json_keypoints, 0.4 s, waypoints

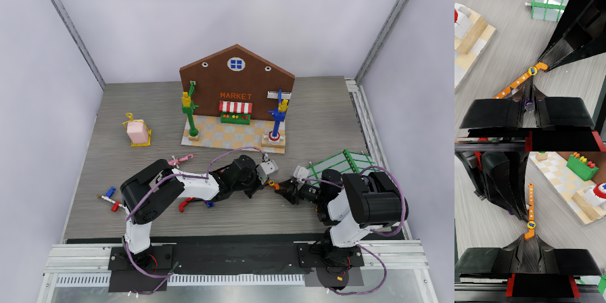R 230 -165 19, 47 84 -28, 87 -49 1, 24. L 242 -102 21, 32 -74 -59, -91 -40 1, 13. Camera -162 7 966, 50 1 -87, -1 -100 -2
{"right": {"points": [173.7, -265.4, 51.8, 211.2, -154.2, 18.3, 249.3, -175.5, 18.8]}, "left": {"points": [203.2, -12.4, 91.2, 226.5, -108.3, 21.0, 256.6, -95.0, 20.6]}}

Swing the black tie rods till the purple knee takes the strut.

{"right": {"points": [172.6, -264.5, 52.0, 221.2, -159.6, 18.5, 238.6, -169.5, 18.6]}, "left": {"points": [222.9, -5.6, 99.3, 230.6, -103.5, 28.5, 262.1, -95.7, 28.6]}}
